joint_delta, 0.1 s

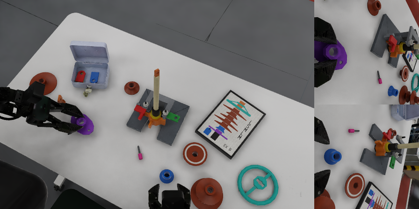R joints -6 -75 55 -137 -60 12 -33, 336 -150 71, 67 38 -64, 50 -87 0, 52. L joints -8 74 -43 -111 42 9 -22, 385 202 42, 38 -67 -64, -87 -50 0, 30. Camera 157 -213 954, 40 22 -89, 49 -87 0

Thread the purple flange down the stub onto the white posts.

R500500500500500500500501 L485550529409568558544488
